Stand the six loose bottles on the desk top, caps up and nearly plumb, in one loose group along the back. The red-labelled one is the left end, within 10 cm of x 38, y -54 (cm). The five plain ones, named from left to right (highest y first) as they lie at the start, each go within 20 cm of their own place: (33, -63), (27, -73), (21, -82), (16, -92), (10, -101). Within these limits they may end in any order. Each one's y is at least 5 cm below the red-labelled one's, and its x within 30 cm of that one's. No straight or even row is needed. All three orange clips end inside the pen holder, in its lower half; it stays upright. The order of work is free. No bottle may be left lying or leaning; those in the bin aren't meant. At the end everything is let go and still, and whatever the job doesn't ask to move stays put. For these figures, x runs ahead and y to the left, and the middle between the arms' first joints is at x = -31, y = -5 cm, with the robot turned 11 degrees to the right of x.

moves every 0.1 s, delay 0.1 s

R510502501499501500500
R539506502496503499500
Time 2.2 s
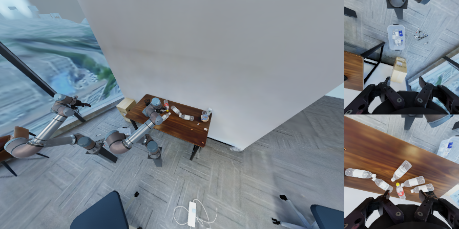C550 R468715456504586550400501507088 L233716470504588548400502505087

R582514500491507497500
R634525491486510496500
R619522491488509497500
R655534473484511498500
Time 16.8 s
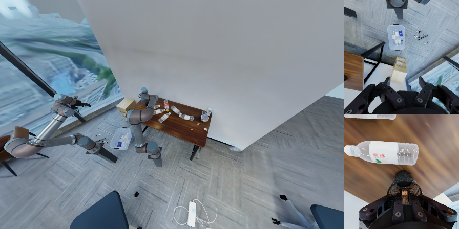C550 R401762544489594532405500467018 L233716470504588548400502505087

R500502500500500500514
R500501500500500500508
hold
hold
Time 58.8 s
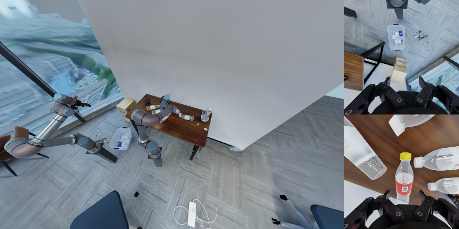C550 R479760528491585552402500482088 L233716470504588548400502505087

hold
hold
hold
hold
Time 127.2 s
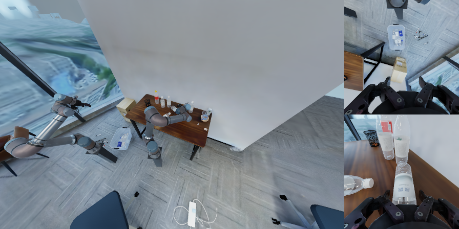C550 R518774504458576549575500566088 L233716470504588548400502505087

R499503500500499500460
R499502500500499500460
hold
R499501500500500500460
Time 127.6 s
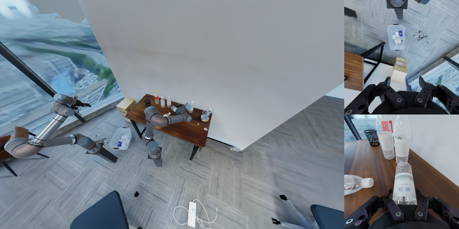C550 R518775504457576548575500566060 L233716470504588548400502505087

R499500500500500500460
R499501500500500500460
R499501500500500500460
hold
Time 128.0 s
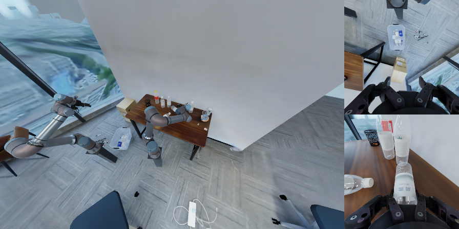C550 R518775504457576549575500566060 L233716470504588548400502505087

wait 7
R499492500
R499484500
R507477501495498493490
R516471502492495486490
R524470504488493480490
R529472504486492477490
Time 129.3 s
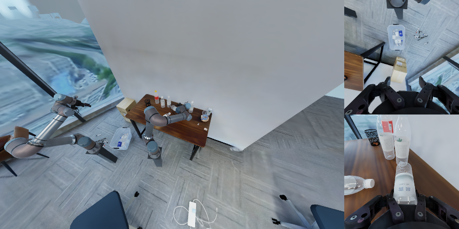C550 R521769504463583542573497569060 L233716470504588548400502505087

R532473505485491475490
R533476505484491474490
R533478505484491473490
R532478505484491473490
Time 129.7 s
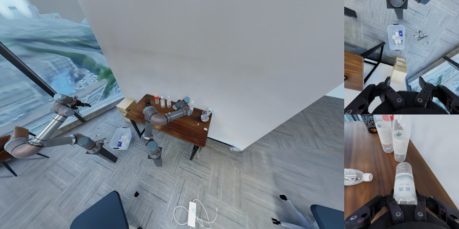C550 R527764505477592531567492574060 L233716470504588548400502505087

R530479505484491473490
R529480505484490473490
R527481504484490473490
R526482504484490473490
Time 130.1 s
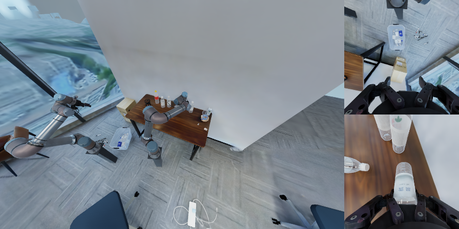C550 R535759506496599517558489580060 L233716470504588548400502505087

R524483504484490472490
R523484504484491472490
R521485504484491472490
R519486503484491472490
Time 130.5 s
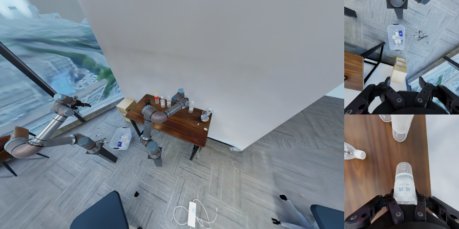C550 R540756507518598504549488586060 L233716470504588548400502505087

R517487503484491473490
R516488503484490473490
R514489502484490473490
R512490502483490473490
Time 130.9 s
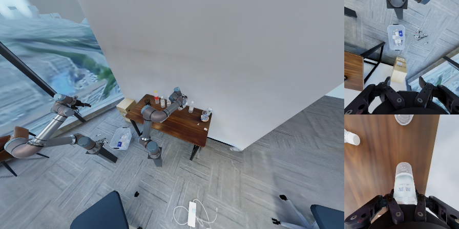C550 R545753508540591494539489592060 L233716470504588548400502505087

R510492501483490473490
R508493501483491473490
R508494501485492475490
R508496501487493478490
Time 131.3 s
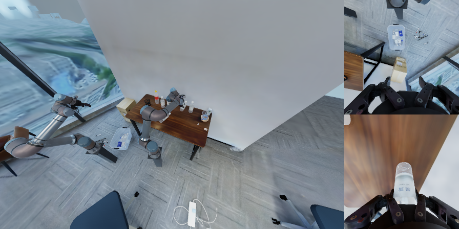C550 R547751508560578486529495595060 L233716470504588548400502505087

R508497501489493481490
R507498501491495485490
R504500501494496489490
R502502500496498493490
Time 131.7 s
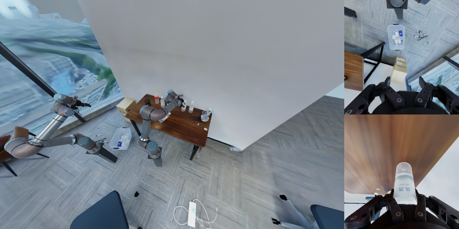C550 R549750508573566483523499597060 L233716470504588548400502505087

R501504500498499496490
R500504500
R500505500
R500505500
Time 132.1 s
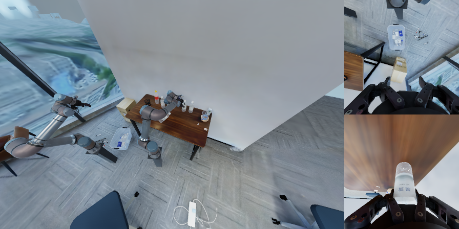C550 R549751508575564483523500597060 L233716470504588548400502505087

R500505500
R500504500
R500504500
R500504500
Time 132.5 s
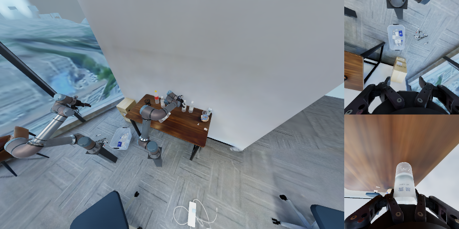C550 R549752508575564483523500597060 L233716470504588548400502505087

R500504500
R500505500
R500505500
R500504500
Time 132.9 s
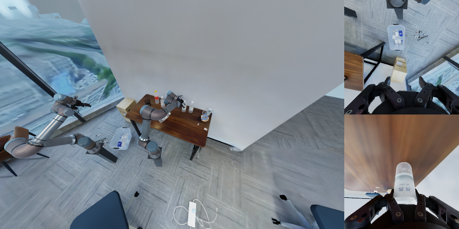C550 R549753509575564483523500597060 L233716470504588548400502505087

R500503500
hold
hold
hold
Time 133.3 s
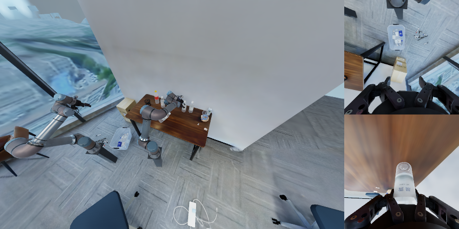C550 R549754509575564483523500597060 L233716470504588548400502505087

R499501500500500500523
R499501500500500500523
R500501500500500500523
R500501500500500501523
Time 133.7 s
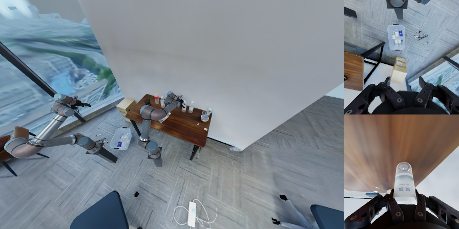C550 R549754509575564483523500597073 L233716470504588548400502505087

R500500500500500500518
hold
hold
hold
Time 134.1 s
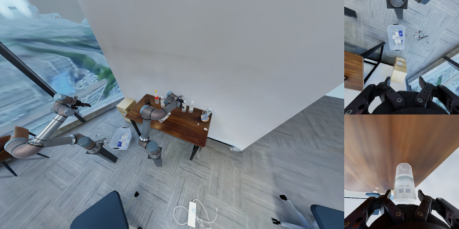C550 R549754509575564482523500597083 L233716470504588548400502505087

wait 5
R491492502
R482484504
R468473507
R457463510
R456463510500500501505
R458465509500500501505
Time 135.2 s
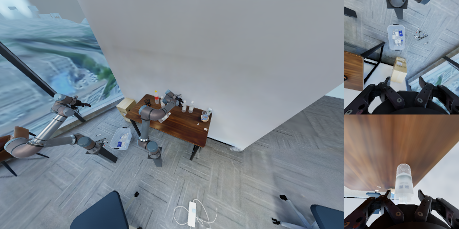C550 R540746511575564483523500597083 L233716470504588548400502505087

R470475506500500500505
R480484504500500500505
R489491502
R494495501
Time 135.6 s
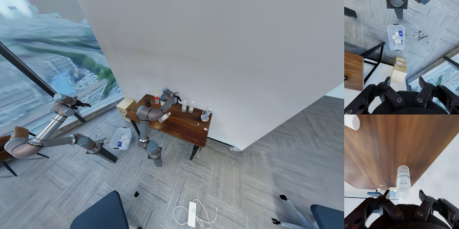C550 R535742512575564483523500597088 L233716470504588548400502505087

R497497500
R498499500
hold
hold
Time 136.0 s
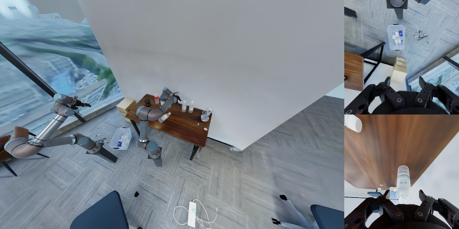C550 R534741512575564483523500597088 L233716470504588548400502505087

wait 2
R500502499499499502500
R497507495496497505500
R492515490491493511500
R485523482486489518500
R476532474481484525500
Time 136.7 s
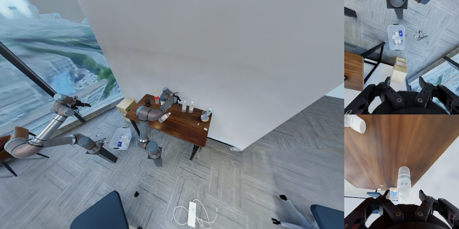C550 R533743511572567482519505598088 L233716470504588548400502505087

R466538465478480532500
R456542458476476539500
R445543451476473544500
R434542446477471548500
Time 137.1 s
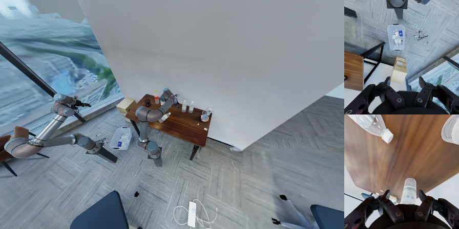C550 R525752502554581479498526596088 L233716470504588548400502505087

R425537442479469551500
R418530441483469553500
R413522442487470553500
R412514446492472552500
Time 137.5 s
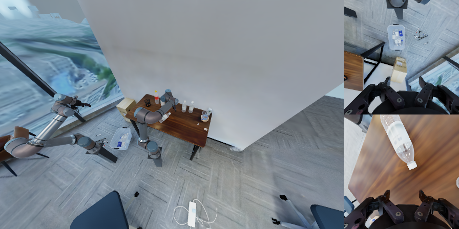C550 R507761488523594473461534585088 L233716470504588548400502505087

R414507451496475549500
R420501458499479545500
R430496465501482539500
R442494473502486532500
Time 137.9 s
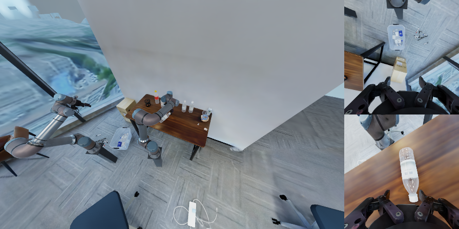C550 R487762477490595471434516573088 L233716470504588548400502505087

R458494480503490523500
R473496488502494515500
R484498493501497508500
R492500496501499504500
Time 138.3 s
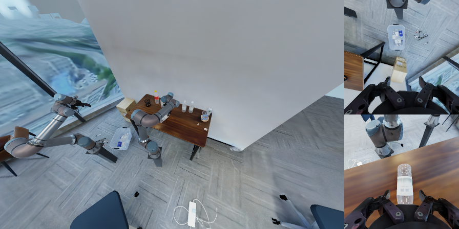C550 R477761472475592471427501568088 L233716470504588548400502505087

R496500498
R499501499
hold
hold
